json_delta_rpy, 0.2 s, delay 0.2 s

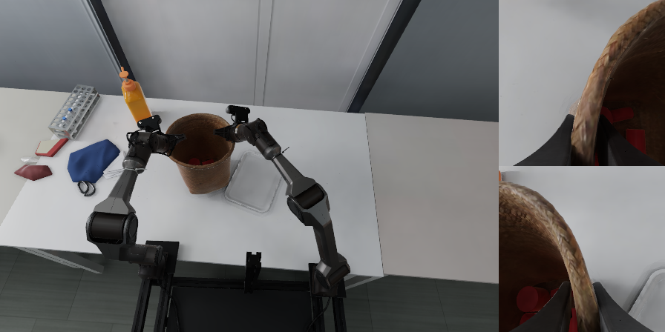R 450 80 223, 47 43 -78, 27 -90 -33, 16. L 377 294 228, 54 0 -84, 33 -92 21, 18. Camera -168 -26 1073, 50 2 -87, 9 -100 2

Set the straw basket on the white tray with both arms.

{"right": {"position": {"x": -9.8, "y": -25.4, "z": 2.9}, "rotation": {"roll": 0.0, "pitch": -0.6, "yaw": -4.5}, "grip": 0.00}, "left": {"position": {"x": 8.4, "y": -22.6, "z": 2.4}, "rotation": {"roll": -0.1, "pitch": -0.2, "yaw": -4.7}, "grip": 0.00}}
